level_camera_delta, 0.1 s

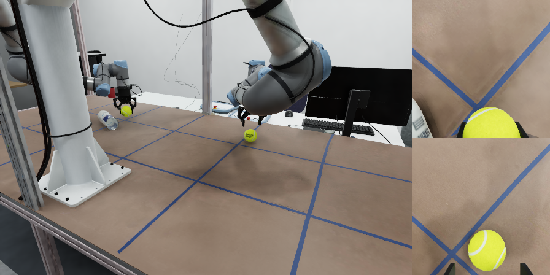R 233 430 1210, 0 100 0, 98 0 22, 87. L -511 467 1552, 0 100 0, 98 0 22, 68. Camera 520, 0 38 93, 100 -1 0

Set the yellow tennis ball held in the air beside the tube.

R502501498500500500501 L500500500500500500460
